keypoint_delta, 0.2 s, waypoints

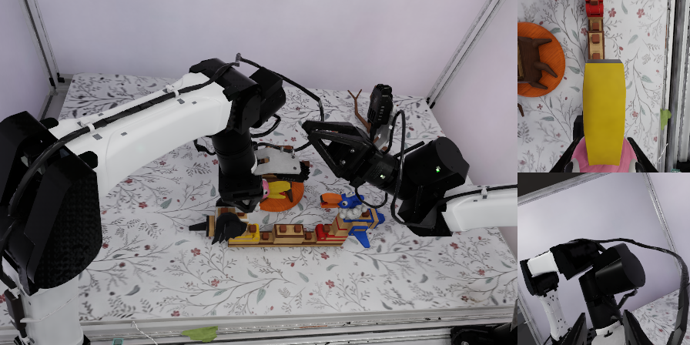R 141 368 390, -93 -35 14, 0 38 93, 35. L 60 524 369, 28 96 -2, 6 -4 -100, 42. Camera 699, 12 77 63, 99 -15 0

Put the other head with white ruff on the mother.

R500500500500498496500502504 L502510502494504522492500497
